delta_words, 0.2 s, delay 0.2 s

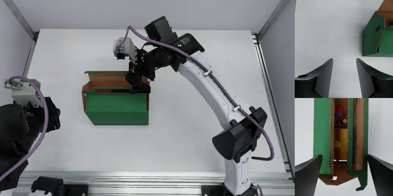R -47 620 355, -76 64 -3, -1 3 100, 88. L -305 626 237, -3 53 85, 100 0 3, 40. Camera 860, 0 91 42, 100 0 0

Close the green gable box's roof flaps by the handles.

R left 4 down 4 near 9 tipaway 1 cw 1 open 1 L right 0 tipaway 0 open 1
